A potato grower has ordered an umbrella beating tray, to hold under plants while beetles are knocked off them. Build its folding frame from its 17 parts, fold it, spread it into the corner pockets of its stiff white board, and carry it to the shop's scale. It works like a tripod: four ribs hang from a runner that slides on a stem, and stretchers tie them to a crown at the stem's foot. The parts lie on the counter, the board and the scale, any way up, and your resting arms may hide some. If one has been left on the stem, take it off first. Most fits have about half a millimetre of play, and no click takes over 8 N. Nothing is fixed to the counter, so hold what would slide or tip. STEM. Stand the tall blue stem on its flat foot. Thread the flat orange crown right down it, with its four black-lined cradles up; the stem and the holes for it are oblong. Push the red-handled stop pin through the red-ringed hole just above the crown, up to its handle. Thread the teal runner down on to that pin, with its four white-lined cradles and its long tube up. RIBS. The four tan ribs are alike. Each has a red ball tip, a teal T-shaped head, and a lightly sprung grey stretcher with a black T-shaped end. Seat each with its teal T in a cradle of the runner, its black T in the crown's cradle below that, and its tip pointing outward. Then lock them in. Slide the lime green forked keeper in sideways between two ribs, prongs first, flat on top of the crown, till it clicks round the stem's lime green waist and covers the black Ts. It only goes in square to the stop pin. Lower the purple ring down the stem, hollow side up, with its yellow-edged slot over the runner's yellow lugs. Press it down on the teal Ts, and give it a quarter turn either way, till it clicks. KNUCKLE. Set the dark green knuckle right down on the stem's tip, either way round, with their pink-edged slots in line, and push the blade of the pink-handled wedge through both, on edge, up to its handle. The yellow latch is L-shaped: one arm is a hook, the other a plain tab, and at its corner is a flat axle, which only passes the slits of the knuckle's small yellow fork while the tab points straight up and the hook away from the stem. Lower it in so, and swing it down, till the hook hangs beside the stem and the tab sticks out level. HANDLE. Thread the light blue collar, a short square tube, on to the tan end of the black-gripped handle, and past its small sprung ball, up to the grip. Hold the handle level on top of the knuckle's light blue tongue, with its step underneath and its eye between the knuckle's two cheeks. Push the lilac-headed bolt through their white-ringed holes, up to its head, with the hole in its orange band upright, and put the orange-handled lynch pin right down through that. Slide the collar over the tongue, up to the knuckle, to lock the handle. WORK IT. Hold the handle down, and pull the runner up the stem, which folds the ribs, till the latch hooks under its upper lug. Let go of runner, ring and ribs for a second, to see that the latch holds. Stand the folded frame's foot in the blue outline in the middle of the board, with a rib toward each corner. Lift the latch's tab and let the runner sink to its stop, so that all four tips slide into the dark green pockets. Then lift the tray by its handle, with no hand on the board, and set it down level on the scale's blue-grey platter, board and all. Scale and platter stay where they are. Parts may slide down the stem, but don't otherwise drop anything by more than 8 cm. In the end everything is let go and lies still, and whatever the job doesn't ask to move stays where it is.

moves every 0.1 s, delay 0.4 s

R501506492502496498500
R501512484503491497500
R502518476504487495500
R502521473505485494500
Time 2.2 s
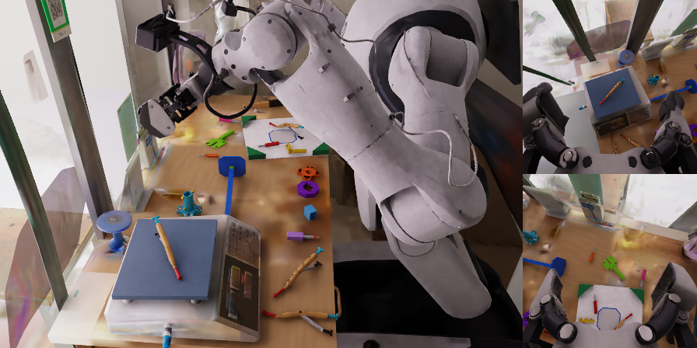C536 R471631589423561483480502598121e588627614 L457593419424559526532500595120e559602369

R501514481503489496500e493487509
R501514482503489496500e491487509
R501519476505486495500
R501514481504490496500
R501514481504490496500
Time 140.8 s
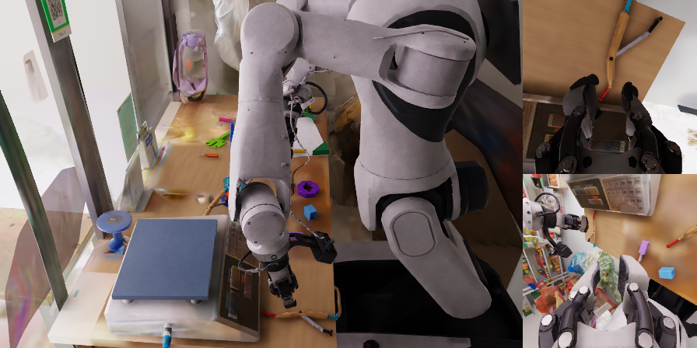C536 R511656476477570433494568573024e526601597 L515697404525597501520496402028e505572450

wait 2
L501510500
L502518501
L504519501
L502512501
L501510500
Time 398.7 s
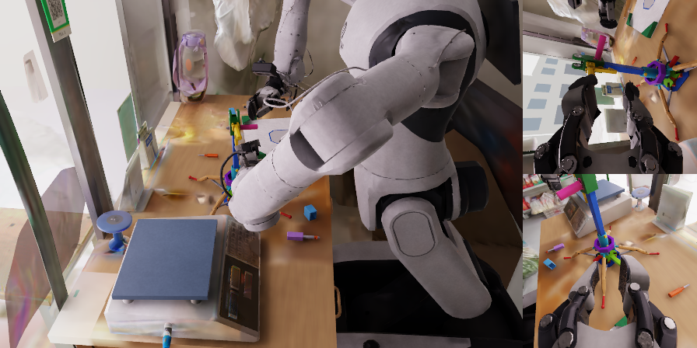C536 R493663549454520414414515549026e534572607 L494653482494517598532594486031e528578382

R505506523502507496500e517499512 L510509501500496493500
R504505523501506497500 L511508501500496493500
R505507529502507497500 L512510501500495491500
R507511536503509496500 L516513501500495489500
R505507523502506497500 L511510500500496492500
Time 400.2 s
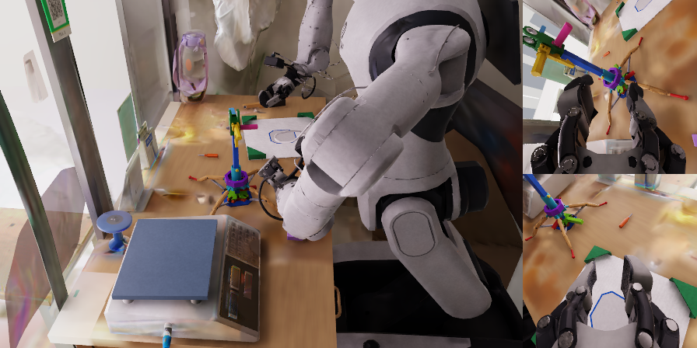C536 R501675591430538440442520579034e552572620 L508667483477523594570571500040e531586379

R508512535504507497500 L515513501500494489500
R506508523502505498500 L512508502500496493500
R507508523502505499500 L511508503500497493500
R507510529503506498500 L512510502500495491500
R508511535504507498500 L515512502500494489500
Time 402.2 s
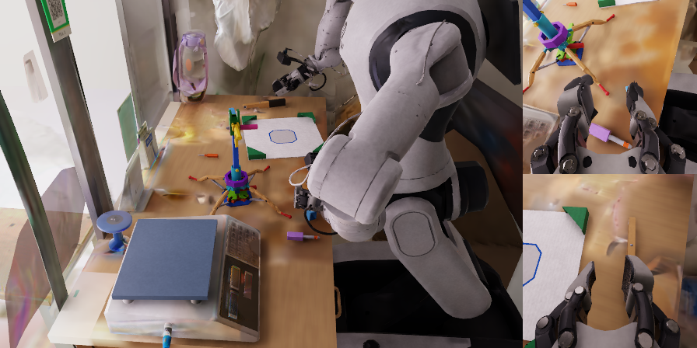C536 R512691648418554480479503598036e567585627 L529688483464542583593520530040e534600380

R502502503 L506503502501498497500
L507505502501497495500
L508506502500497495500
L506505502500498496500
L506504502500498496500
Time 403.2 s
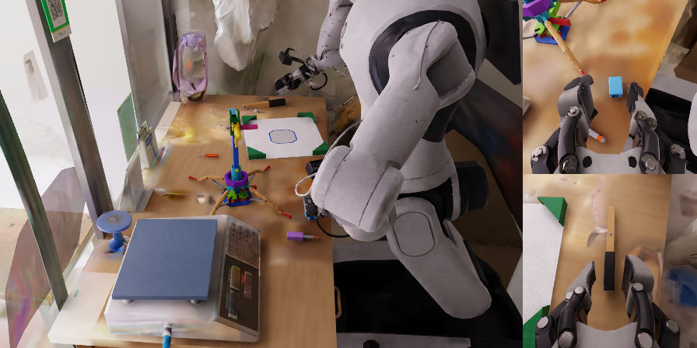C536 R514694656418555486484501599036e570589627 L535694483464549579592504540040e536605381

L502500502
L502500501
hold
hold
hold
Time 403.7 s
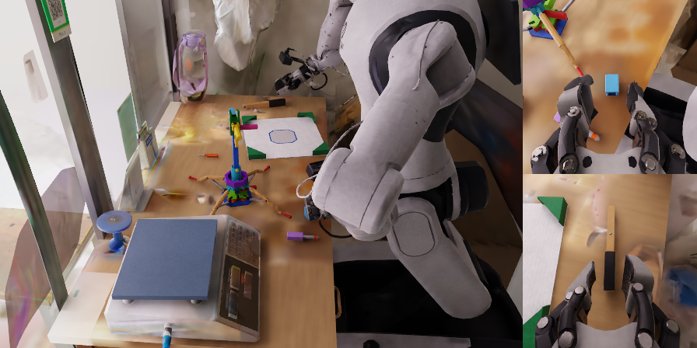C536 R514694656418555486484501599036e570589627 L536695483464550579591501541040e536606381

R496509499501500500500
R492517499
R492519498501501499500
R497512497
R498510498
R496509499
R495509498
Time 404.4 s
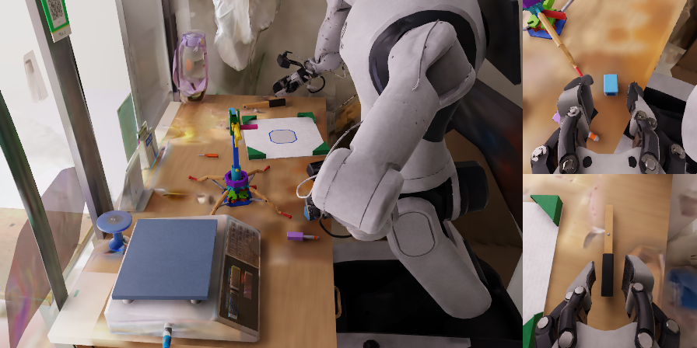C536 R512698656417555487485500599036e568593626 L536695483464550579591501541040e536606382

R496507498
R497506498
R497506499
R497506499
R497506498
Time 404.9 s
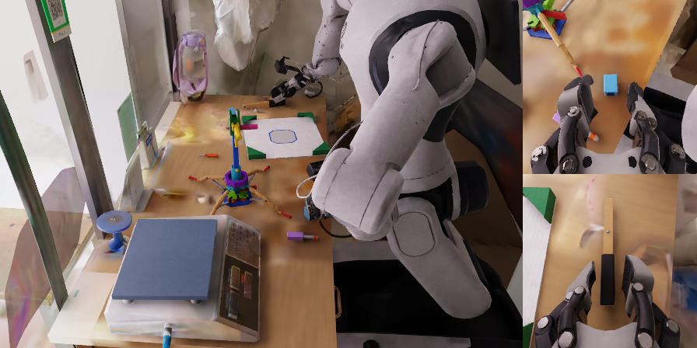C536 R510703656418556488485500599036e564597625 L536695484464550579591501541040e536606382

R498504498
R499501499501500500470
R499500499501500501470
R499499499500500500482
R500500500500500500487
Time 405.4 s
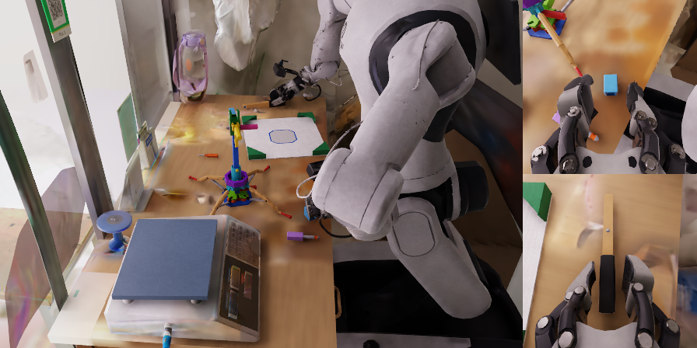C536 R509706655418556488485500599036e563601624 L536695484464550579591501541040e536606382

R499500500500499500487
R500500499500499500487
hold
hold
hold
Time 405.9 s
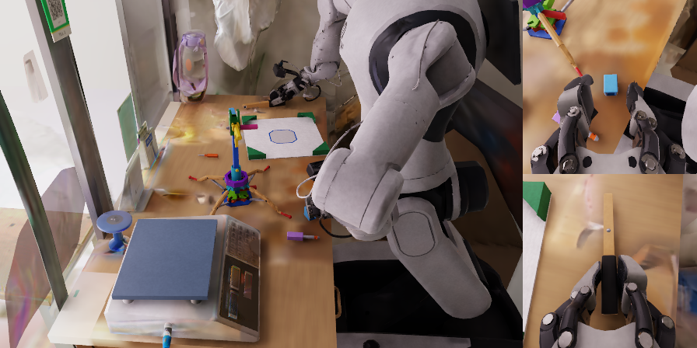C536 R509706655418556488485499599020e562601623 L536695484464550579591501541040e536606382

hold
R500494500
R500489500
R503477502
R507469502
R503477503
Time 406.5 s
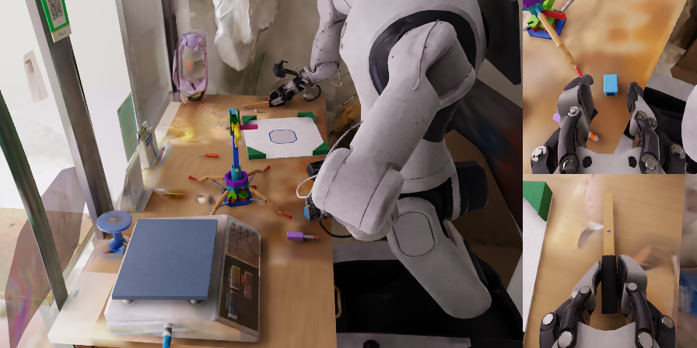C536 R509705655418556488485499599020e563600624 L536695484464550579591501541040e536606382

R497490501
R498499499
R501501500
hold
hold
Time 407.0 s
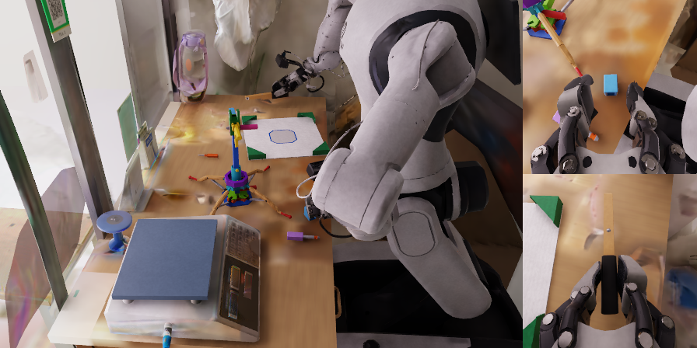C536 R511696655418556488485499599020e569590627 L536695484464550579591501541040e536606382

hold
R500498486500497500490
R500495471499493500490
R499491465499492501490
R497490465500491502490
R497491463499491501490
R498494476499494501490
R499493476499494501490
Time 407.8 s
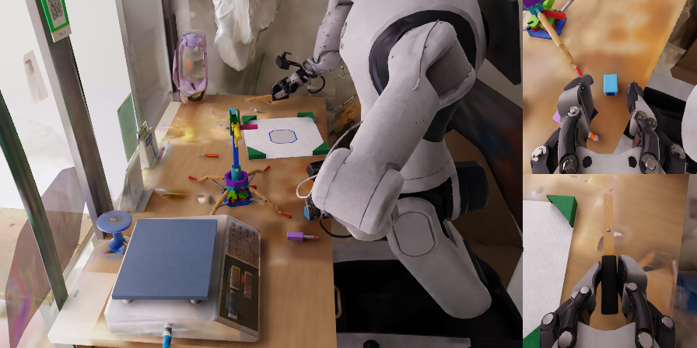C536 R512695648419556483478499598020e569587627 L536695484464550579591501541040e536606382

R500493470500492500490
R499492463499491500490
R499494476500494501490
R500494476500494501490
R500493469500492500490
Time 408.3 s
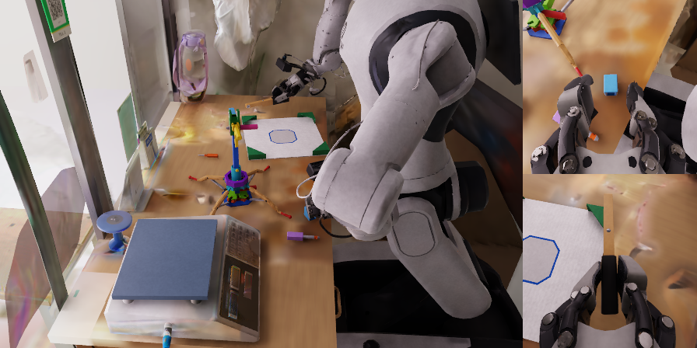C536 R511692632422555471465499594020e565581626 L536695484464550579591501541040e536606382

R499491463499491500490
R499493477499494501490
R500494477499494501490
R500494469500492500490
R499492463499491500490
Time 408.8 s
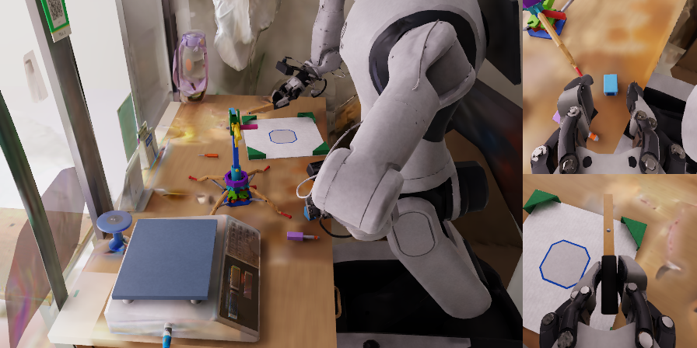C536 R512689617426555461453499588020e560577624 L536695484464550579591501541040e536606382

R499494476500494500490
R500494476500494501490
R500493469500492501490
R500492464499491500490
R499494476499494500490
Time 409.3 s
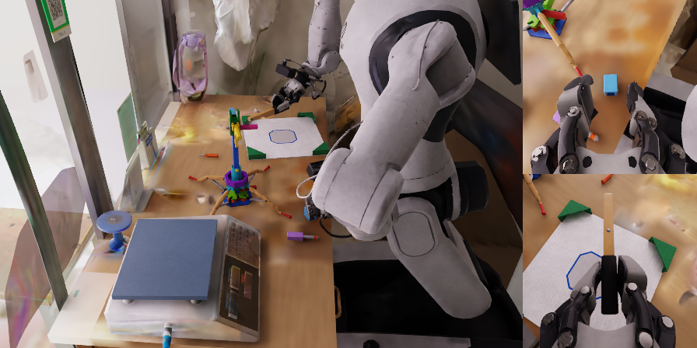C536 R512686602432554451442500581020e555573622 L536695484464550579591501541040e536606382

R499494476500494501490e487495492
R500494469500492501490e485494490
R500492462499490500490
R501495476499494500490
R500495476499494500490
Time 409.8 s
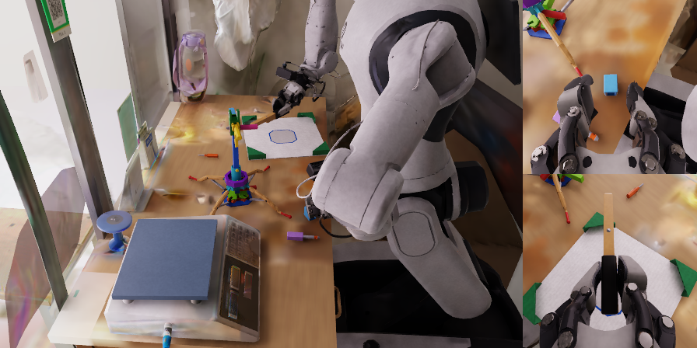C536 R512683588438554443432500573020e550570619 L536695484464550579591501541040e536606382

R500494469500492500490
R500491462500490501490
R500494475500494501490
R499494476499494500490
R500494469499492500490
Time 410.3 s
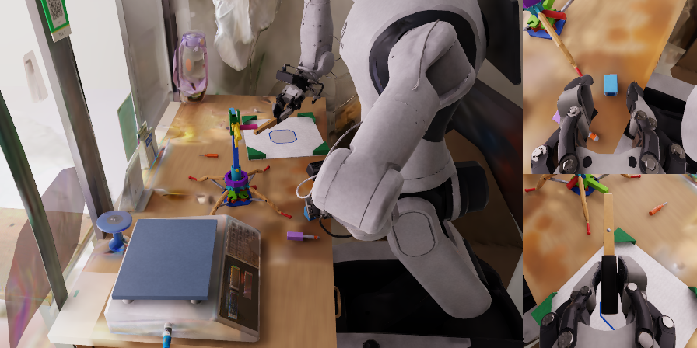C536 R512680574446553435423500564020e545567615 L536695484464550579591501541040e536606382

R500492462499490501490
R501495475500494500490
R501494475500494500490
R500493469500492501490
R499491463499490501490
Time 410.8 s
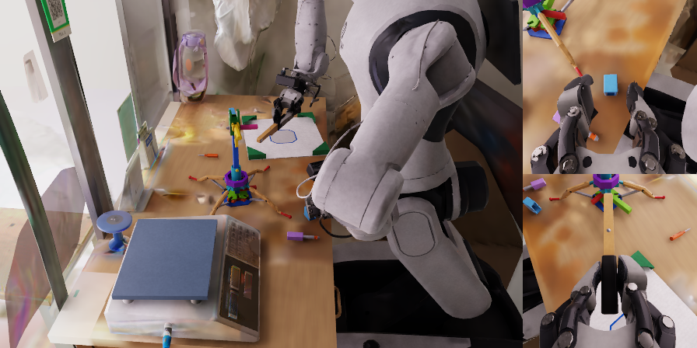C536 R512677558455552427415500552020e540565610 L536695484464550579591501541040e536606382

R500495476499494500490
R502495475499494500490
R502494469500492500490
R501492462499490500490
R501495475499494500490
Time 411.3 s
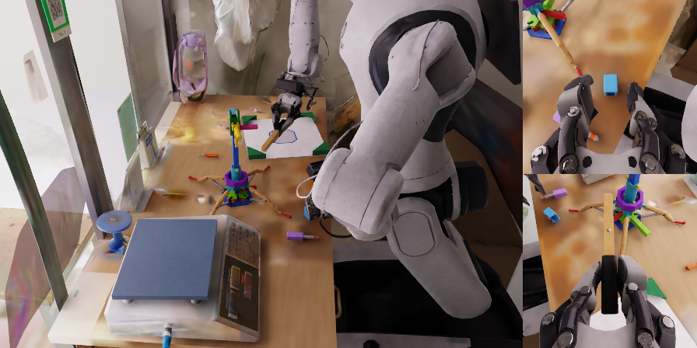C536 R512674544465552422409499541020e534563605 L536695484464550579591501541040e536606382

R501495476500494500490
R501494469500492500490
R501492464499491501490
R501495476499494500490
R502496480500495500490e492497485
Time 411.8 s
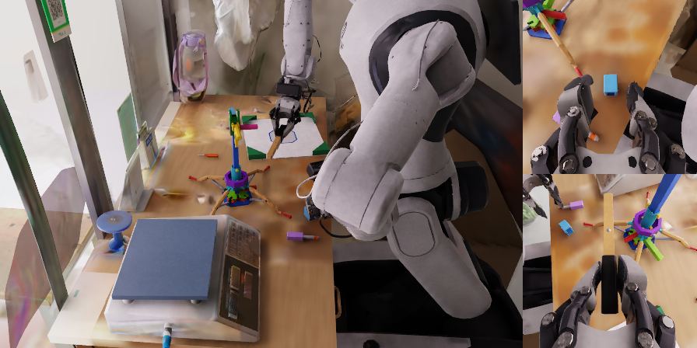C536 R513672530475551418404499529020e530561599 L536695484464550579591501541040e536606382

R500497481500495500490e492497485
R501496482500495500490
R500497486500497500490
R500498488500498500490
R500498490500498500490
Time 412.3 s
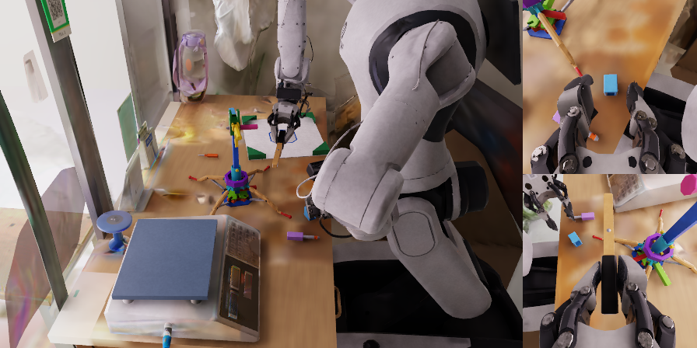C536 R514669517485551415401499517020e526560592 L536695484464550579591501541040e536606382

R500499492500498500490
R500499494
R500499494500498500490
R500499493
R499499494500498500490
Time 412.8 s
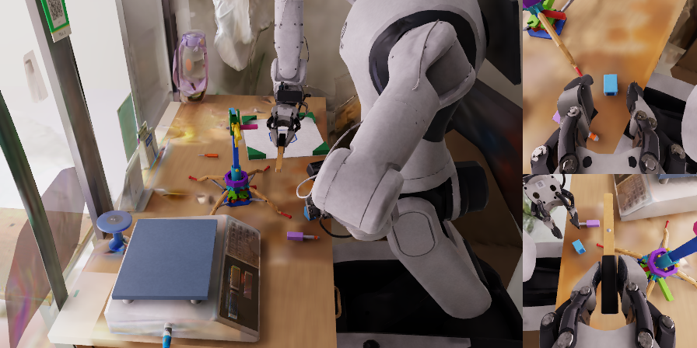C536 R514668510489551415401498512020e524559588 L536695484464550579591501541040e536606382

R500499496
hold
hold
hold
hold
